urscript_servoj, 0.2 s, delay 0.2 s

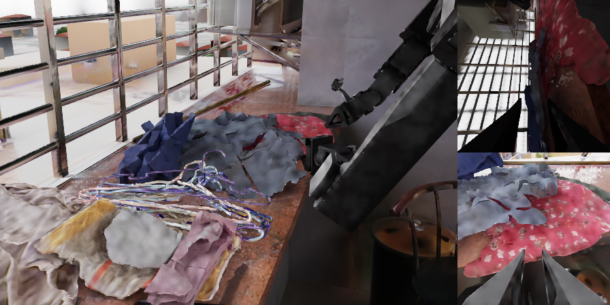R joints -19 88 71 -117 -99 -35 -19, 307 -467 89, 77 -14 -62, -18 -98 0, 29. L joints 31 4 -88 73 -55 8 -35, 349 -259 69, 69 -73 -6, -5 3 -100, 44. Camera 132 1018 492, 31 -90 -32, -95 -32 0
servoj([-0.3291, 1.5278, 1.2396, -2.0363, -1.7234, -0.6104, -0.3283]) # right
rq_move(182) # right
servoj([0.5492, 0.0672, -1.5388, 1.2804, -0.9684, 0.1397, -0.6101]) # left
rq_move(142) # left

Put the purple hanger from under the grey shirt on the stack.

rq_move(178) # right
servoj([0.5241, 0.0516, -1.5486, 1.2229, -1.0535, 0.2977, -0.6087]) # left
rq_move(154) # left
